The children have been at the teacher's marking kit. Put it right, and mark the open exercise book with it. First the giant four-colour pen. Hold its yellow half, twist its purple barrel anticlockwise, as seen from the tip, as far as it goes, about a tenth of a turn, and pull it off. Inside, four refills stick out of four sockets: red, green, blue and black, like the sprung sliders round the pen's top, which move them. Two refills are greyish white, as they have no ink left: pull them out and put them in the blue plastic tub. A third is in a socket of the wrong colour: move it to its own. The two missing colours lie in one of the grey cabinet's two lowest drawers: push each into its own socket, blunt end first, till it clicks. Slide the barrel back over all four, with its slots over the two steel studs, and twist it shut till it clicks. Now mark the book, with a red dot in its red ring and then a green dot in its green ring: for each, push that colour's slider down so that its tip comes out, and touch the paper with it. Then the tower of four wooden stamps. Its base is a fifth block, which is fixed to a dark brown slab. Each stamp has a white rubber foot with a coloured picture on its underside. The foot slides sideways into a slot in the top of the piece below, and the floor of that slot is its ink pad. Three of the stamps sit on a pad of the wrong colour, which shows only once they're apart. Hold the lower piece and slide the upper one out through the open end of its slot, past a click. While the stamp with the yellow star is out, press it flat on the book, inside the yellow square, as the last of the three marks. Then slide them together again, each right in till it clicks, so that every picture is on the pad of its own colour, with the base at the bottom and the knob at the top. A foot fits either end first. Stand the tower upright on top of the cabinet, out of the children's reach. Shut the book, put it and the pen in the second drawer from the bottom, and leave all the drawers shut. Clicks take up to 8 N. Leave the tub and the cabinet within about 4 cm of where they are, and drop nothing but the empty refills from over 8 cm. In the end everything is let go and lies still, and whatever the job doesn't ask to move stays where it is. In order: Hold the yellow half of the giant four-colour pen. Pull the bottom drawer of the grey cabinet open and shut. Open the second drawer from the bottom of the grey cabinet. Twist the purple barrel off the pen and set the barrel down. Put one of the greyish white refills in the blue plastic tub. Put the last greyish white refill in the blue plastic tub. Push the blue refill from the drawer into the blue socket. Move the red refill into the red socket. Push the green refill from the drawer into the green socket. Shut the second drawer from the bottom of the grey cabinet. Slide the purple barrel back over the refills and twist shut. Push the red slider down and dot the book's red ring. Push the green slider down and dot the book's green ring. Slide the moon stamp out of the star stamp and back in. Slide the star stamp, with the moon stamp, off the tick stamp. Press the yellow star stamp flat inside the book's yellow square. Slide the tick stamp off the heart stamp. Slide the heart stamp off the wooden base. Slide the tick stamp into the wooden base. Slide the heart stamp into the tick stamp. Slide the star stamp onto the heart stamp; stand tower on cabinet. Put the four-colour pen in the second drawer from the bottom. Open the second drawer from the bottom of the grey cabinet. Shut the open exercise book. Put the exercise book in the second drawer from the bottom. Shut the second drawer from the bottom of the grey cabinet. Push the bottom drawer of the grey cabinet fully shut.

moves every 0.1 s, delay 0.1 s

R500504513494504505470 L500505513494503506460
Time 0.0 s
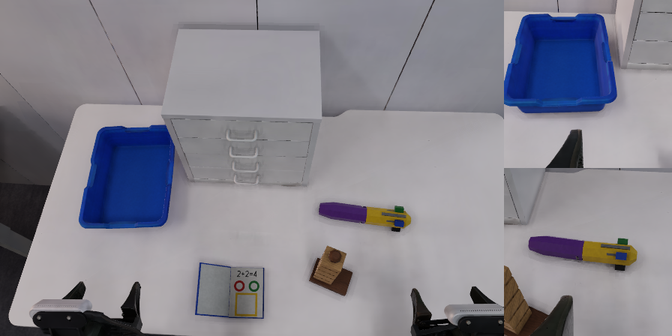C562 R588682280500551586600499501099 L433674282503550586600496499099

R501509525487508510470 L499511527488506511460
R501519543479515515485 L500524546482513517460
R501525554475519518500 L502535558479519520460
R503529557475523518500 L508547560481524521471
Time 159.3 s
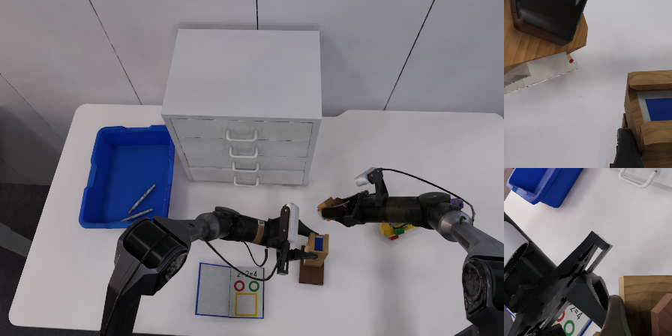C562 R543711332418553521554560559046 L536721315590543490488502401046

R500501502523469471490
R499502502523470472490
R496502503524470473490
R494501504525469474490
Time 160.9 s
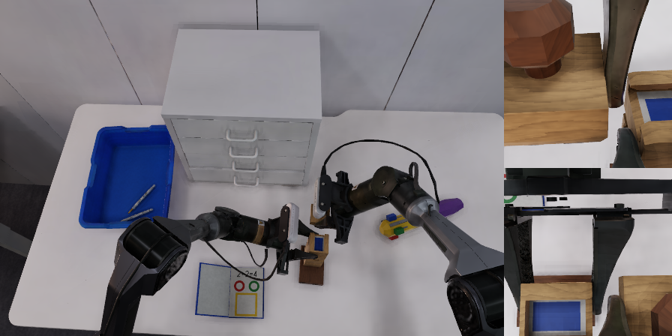C562 R538713330449586506513500599046 L536721315590543490488502401046

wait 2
R502500500
R503501500499499500490
R503501499
R502501498
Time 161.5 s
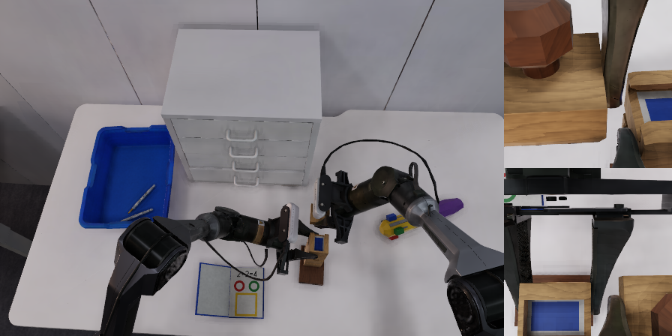C562 R537713330449586506512500599046 L536721315590543490488502401046

R501501496
R501501494
R501501492
R501501492
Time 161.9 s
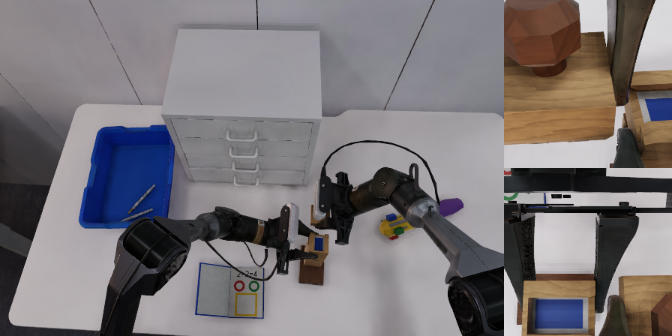C562 R538713329449586506511500599046 L536721315590543490488502401046

R500501492
R500501492
R499501493
R499501494
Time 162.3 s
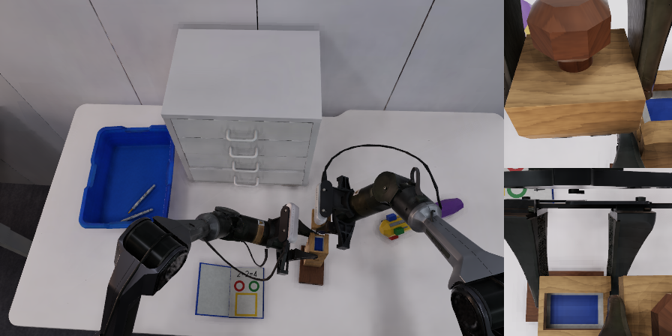C562 R538713327449586505511501599046 L536721315590543490488502401046

R499502495498501501490
R499502495
R498503496
R498504497498501501490
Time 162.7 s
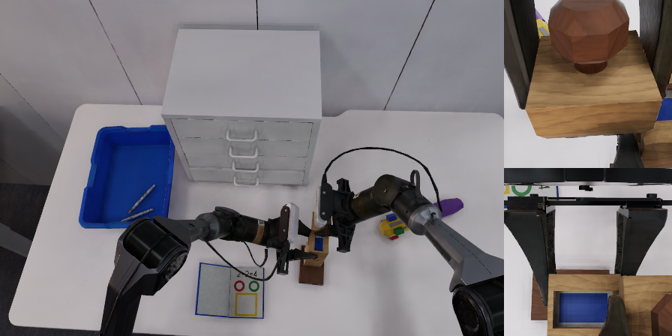C562 R538714325450586505511501599046 L536721315590543490488502401046

R498504497
R498505497497501501490
R498505496497501501490
R498505495497501501490
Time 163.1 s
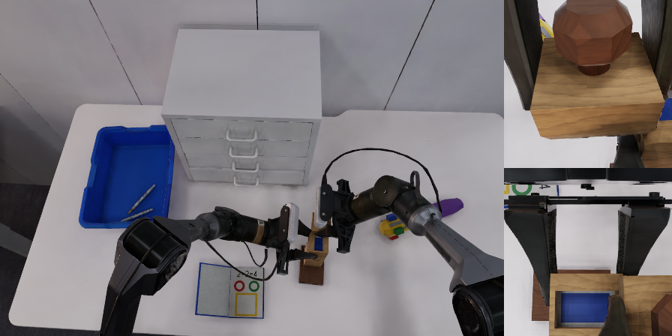C562 R538714325449586505511501599046 L536721315590543490488502401046

R498503491497501501490
R498501488497500501490
R497501483497500501490
R496500480497500501490
R497501479497501501490
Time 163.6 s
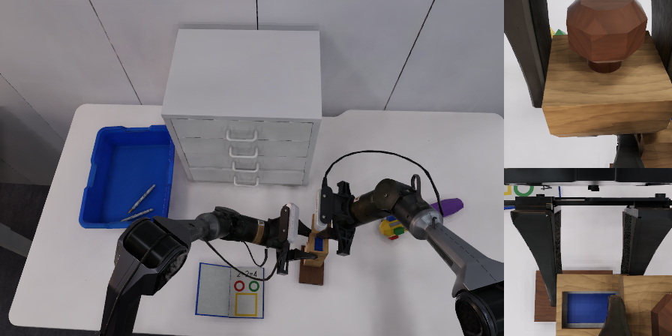C562 R538714323449586506511500599046 L536721315590543490488502401046

R498501479
R499501482
R499501483498501501490
R499502483
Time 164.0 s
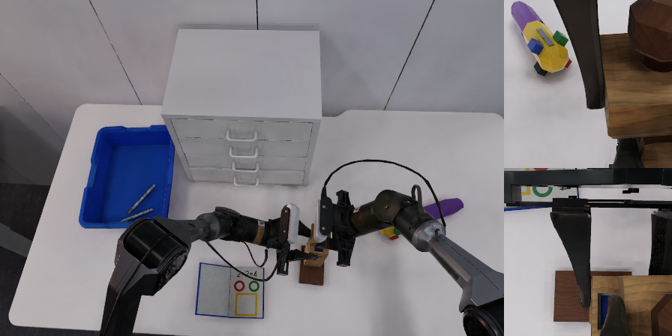C562 R537713318449586506511499599046 L536721314590543490487502401046

R498502481497500500490
R498503479495500500490
R498503478494499501490 L499500503
R499502485495500501490 L500500502
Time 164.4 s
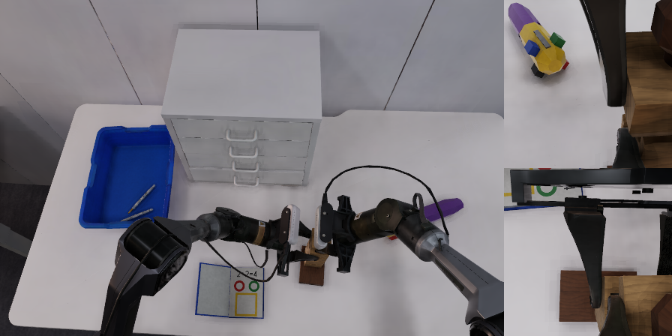C562 R537713315449586508511498599046 L536721314590542489487502401046

R499502491495500500490 L500501502
R499502497496500500490 L499500503
R499502502497501501490 L499500502
R499502501497500501490 L500500502
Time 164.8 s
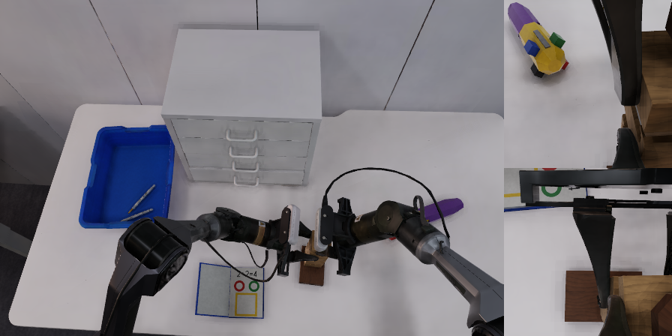C562 R537713314449586507512498599046 L536721314590542489487502401046

R499502500497500500490
R498502499497500500490
R499502499497501501490
R500502499497501501490
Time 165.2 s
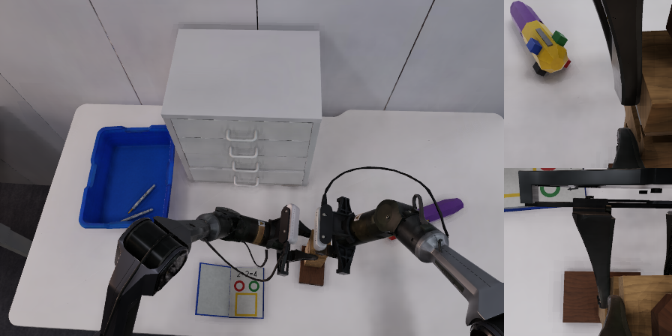C562 R537713315449586507512498599046 L536721314590543490488502401046

R499502499497501501490
R499501498497500501490
R499501498
hold
hold
